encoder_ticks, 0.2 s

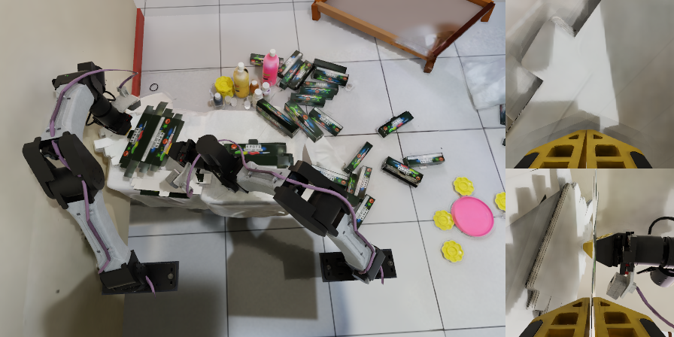R joints 53 133 82 35 -16 -95, 342 216 86, 34 90 -26, 9 25 96, 2. L joints 10 136 116 -71 2 41, 450 382 28, -1 -4 -100, -51 -86 4, 0. Camera 33 -8 846, 31 -2 -95, -5 -100 0
2647,3566,2986,2448,1867,973,2,2162,3591,3365,1240,2075,2513,0

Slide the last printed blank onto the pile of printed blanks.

2648,3566,2991,2455,1868,971,0,2161,3600,3370,1234,2076,2510,0
